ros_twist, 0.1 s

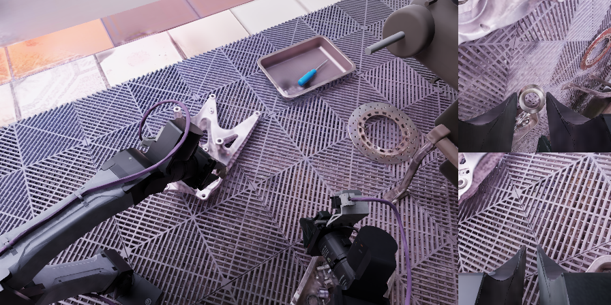R 323 -81 165, 65 62 -45, 58 -78 -25, 11. L 325 156 179, 63 -7 -77, 76 -16 63, 31. Camera 76 -23 804, 43 25 -87, 50 -86 0

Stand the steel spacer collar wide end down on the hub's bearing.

right_twist: {linear: {x: -0.016, y: -0.107, z: -0.079}, angular: {x: -0.53, y: 0.12, z: -0.21}}
right_gripper: {position: 0.011}
left_twist: {linear: {x: 0.026, y: 0.043, z: -0.039}, angular: {x: 0.60, y: 0.12, z: 0.02}}
left_gripper: {position: 0.000}
